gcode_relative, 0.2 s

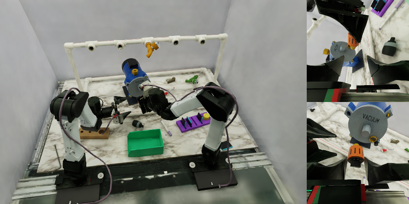R 345 -29 136, 86 40 -31, 46 -88 14, 53. L 344 69 122, 21 -98 -4, -46 -7 -88, 79. Camera -425 22 886, 71 -9 -70, -12 -99 0

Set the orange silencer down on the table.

T1 G91 G1 X-1.4 Y5.4 Z0.0 A3.2 B3.3 C0.7 S11.5
T2 G91 G1 X0.5 Y0.1 Z0.3 A0.0 B0.0 C0.0 S77.8
